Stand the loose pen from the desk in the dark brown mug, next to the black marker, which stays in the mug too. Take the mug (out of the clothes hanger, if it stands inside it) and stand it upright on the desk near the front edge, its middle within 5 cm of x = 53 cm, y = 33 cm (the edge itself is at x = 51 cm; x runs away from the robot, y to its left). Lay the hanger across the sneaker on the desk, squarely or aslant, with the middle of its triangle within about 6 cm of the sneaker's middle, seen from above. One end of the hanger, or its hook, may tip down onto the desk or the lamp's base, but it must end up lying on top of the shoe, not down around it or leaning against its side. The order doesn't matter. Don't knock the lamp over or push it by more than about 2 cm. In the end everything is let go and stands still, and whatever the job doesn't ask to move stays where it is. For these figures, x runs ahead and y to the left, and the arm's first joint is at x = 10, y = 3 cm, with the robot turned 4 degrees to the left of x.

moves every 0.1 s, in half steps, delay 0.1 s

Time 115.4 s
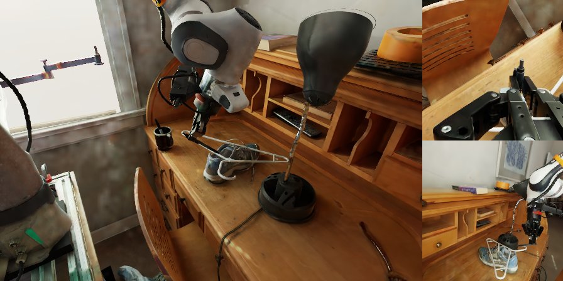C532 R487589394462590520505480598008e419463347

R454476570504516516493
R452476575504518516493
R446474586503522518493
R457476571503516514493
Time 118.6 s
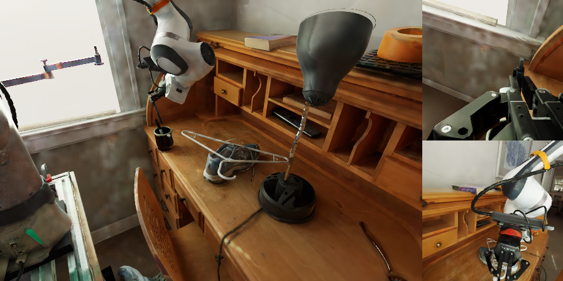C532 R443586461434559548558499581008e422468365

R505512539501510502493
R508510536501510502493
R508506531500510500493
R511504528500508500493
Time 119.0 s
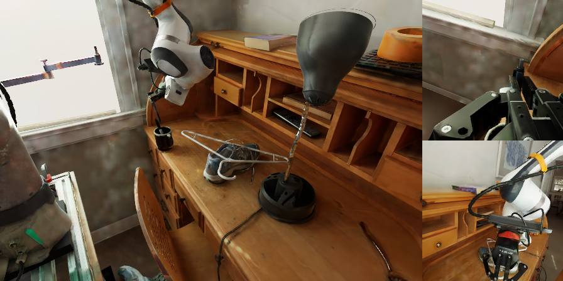C532 R443587463434558548559500580008e423469366

R510502526500508500493
R510502524500508500493
R510504524500508500493
R507504519
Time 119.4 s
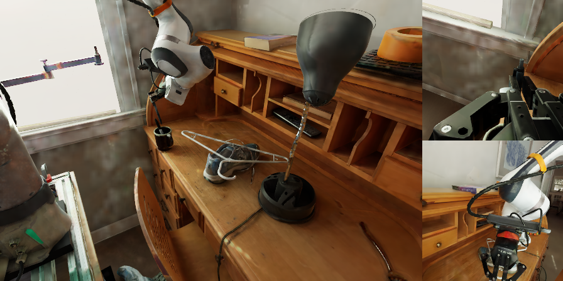C532 R443587464435557549561500580008e424470367

R505504513
R503502507
hold
hold
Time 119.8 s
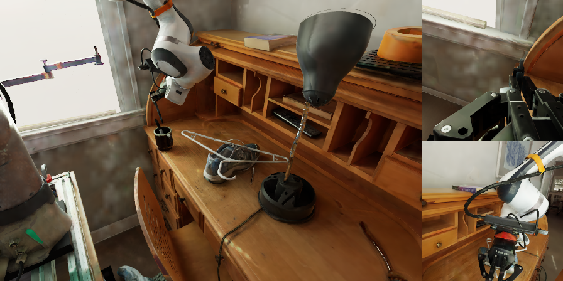C532 R444588466436557551562500578008e424470367

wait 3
R507526491
R516556485
R515558483
R521568481
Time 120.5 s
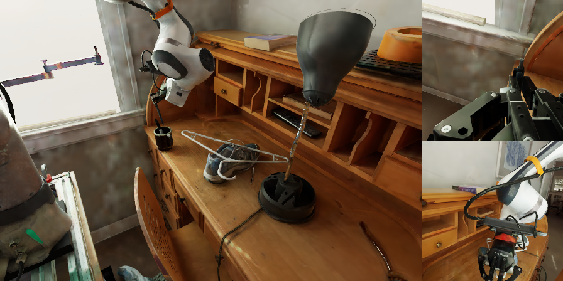C532 R445591466436558551563501578008e425471369

R523564482
R526558483
R523544489506498498493
R522538489506498498493
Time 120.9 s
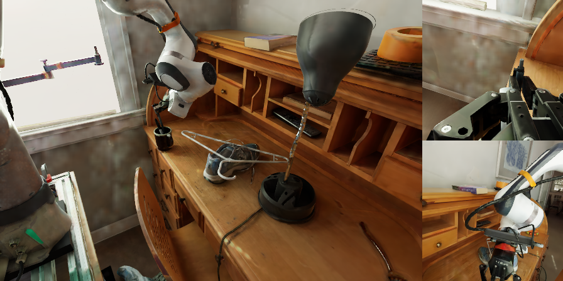C532 R446600464436558550563503577008e429475372

R520530490506498498493
R518526491506498498493
R516522492506498500493
R514520492
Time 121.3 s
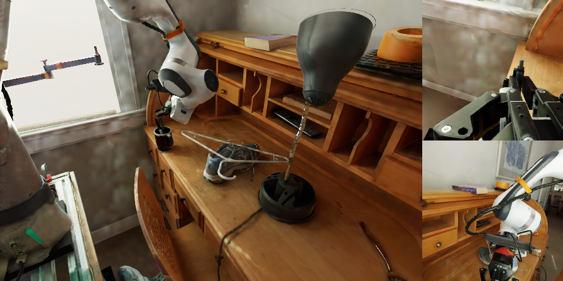C532 R448605463436558550563502577008e432477374

R514520492
R513518490
R513516490
R512514491
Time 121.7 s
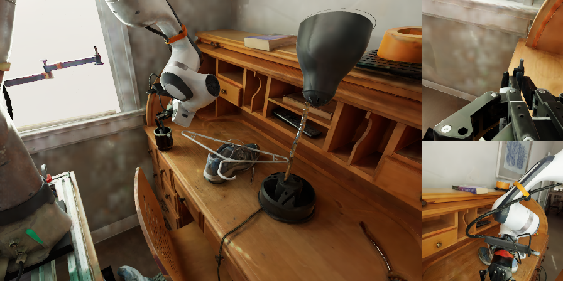C532 R449608462436558550563502577008e434479375

R512510491
R510506494
R509502494
R509500494
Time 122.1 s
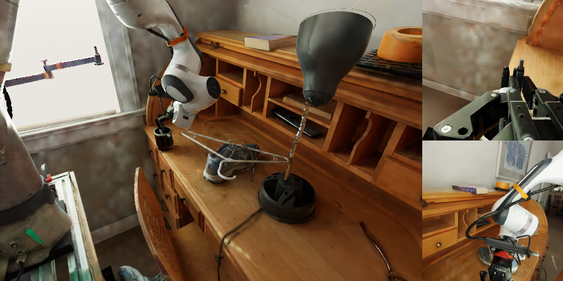C532 R449609462436558551563502577008e435479376

R508500493
R508500493
R506500493
R502500495
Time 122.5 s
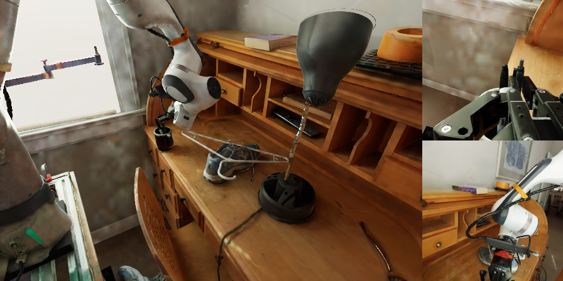C532 R450609462436558551563501578008e435480376

hold
R496498500
R496496500
R496496500
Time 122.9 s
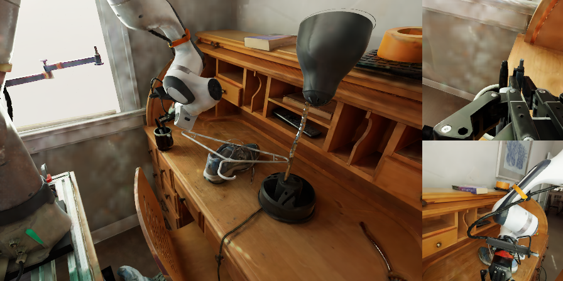C532 R451610461437558551563500578008e435480375

R497496499
hold
hold
R500498500500500500523
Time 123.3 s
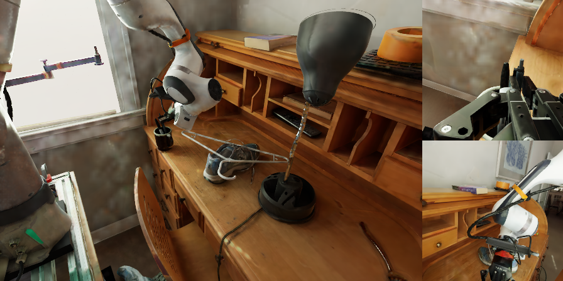C532 R450609461436557551562500578008e435480375

R500500500499500498523
R500498500499500498521
R500494500499500498512
R493462505
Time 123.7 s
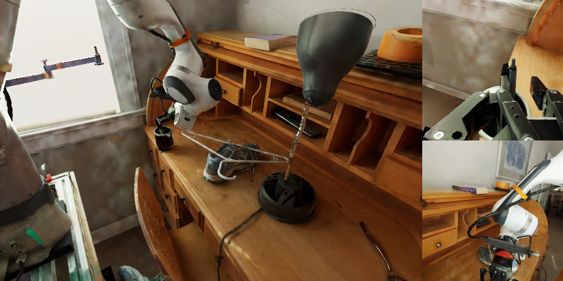C532 R450609461436557551562500578028e435480375

R485430512
R481388512
R478358509
R483354494493500498540
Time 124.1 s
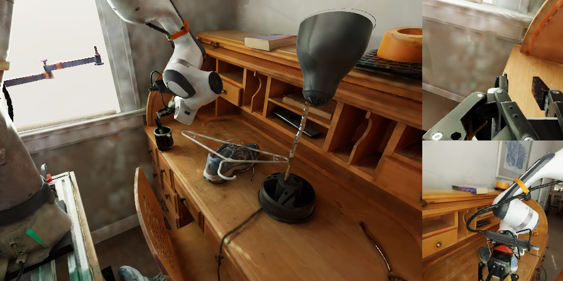C532 R450601464436556553563498578030e432477373

R489360478493498498540
R490408470491500499540
R490454470491500499540
R488490470491500499534
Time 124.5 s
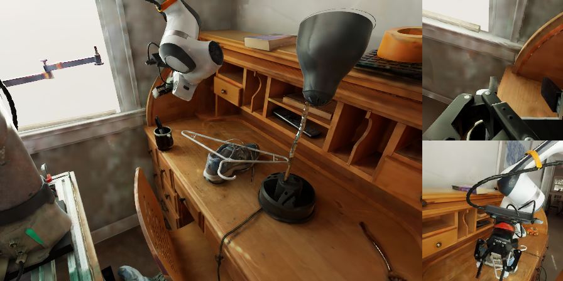C532 R451581466436555553562497578055e425470366

R487508473490500502525
R489510477492500501516
R492506480491500499507
R494502485493500498500
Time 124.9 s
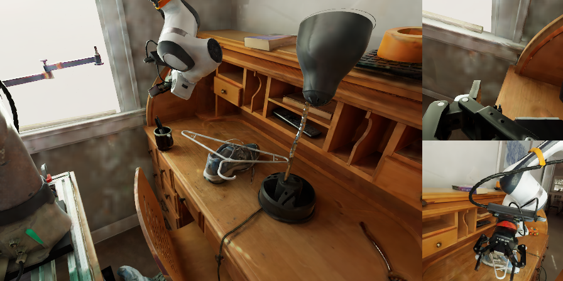C532 R450581464436556552562499578085e424469364

R496498491
R499494496
R499496498
hold
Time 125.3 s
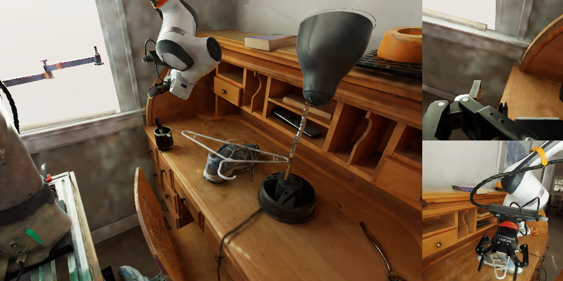C532 R449580462436557551562500578085e423468363

hold
R503506503
R503506503
R503506503
R501504504
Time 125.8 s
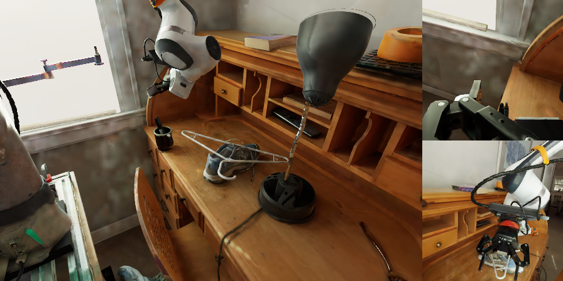C532 R449580462436558551563500578085e422468363

R501504504
R501504504
R500502504
R500502504
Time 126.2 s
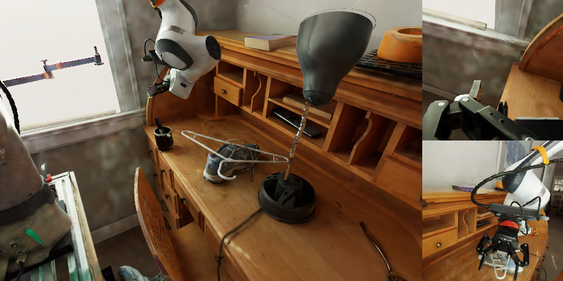C532 R449580462436558551563500578085e422468363

R499502503
hold
hold
hold
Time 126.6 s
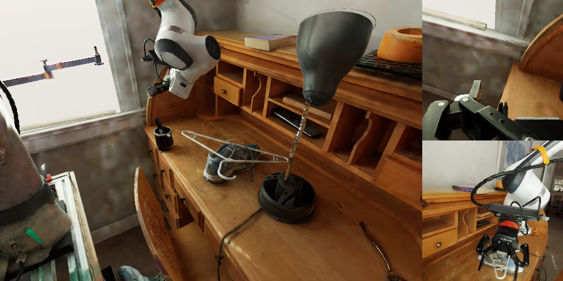C532 R449580462436558551563500578085e422468363

hold
hold
hold
hold
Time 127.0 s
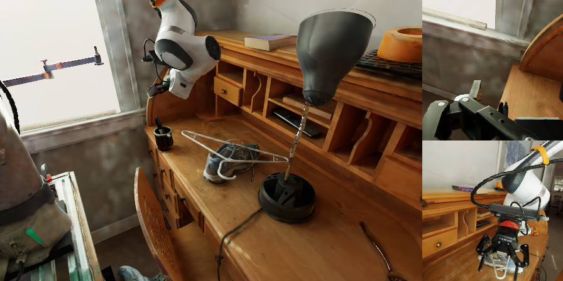C532 R449581462436558551563500578085e422468363

hold
hold
hold
hold
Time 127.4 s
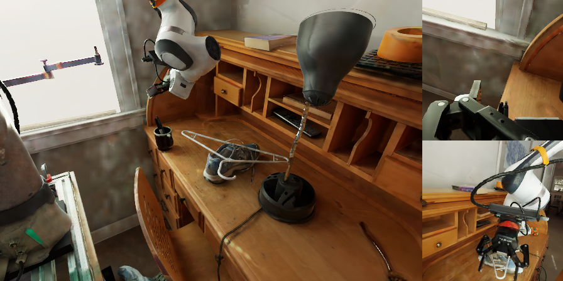C532 R449581462436558551563500578085e422468363

done
